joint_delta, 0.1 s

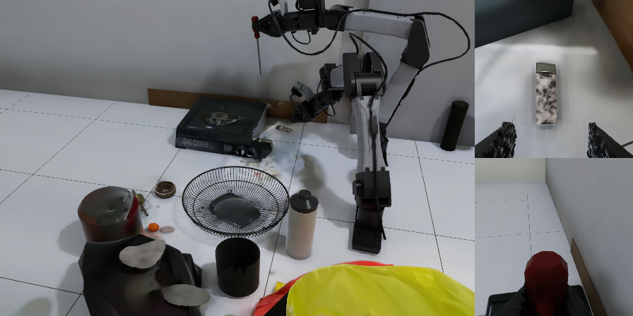R joints -4 73 76 -14 1 0, 423 -208 403, 98 -8 -20, -8 -100 0, 19. L joints -69 128 95 -24 -34 -42, 287 -283 65, 68 -21 -71, -29 -96 0, 45. Camera 58 1126 775, 26 -81 -53, -95 -31 0

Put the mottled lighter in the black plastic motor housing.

R501500499501508498482 L500500500499499500499
